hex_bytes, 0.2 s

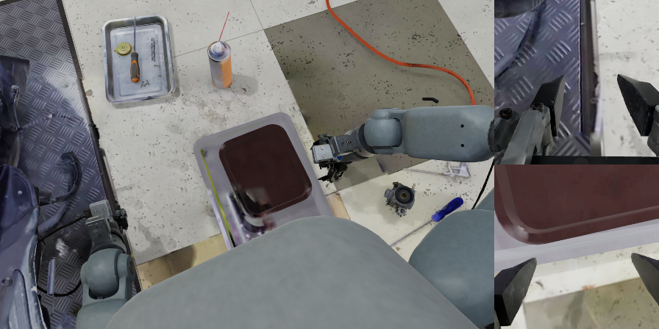R 189 1127 400, -37 92 8, -22 -17 96, 84. L -365 1111 270, -29 73 62, 94 9 34, 46. Camera 1209, 0 94 33, 100 0 0

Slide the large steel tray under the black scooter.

6FC8667C288E84F6FE2858287FB8C280C7E98108BF
